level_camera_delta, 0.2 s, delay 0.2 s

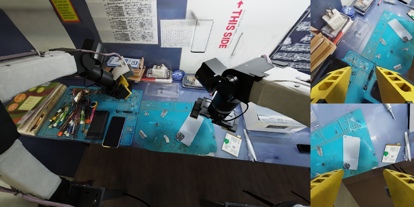R 172 439 204, 5 99 9, 90 0 -43, 85. L -143 444 364, 58 80 16, 36 -8 -93, 51. Camera 560, -4 84 54, 100 5 0

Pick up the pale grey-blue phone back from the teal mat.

R462534504493511505499 L546519526507529491489
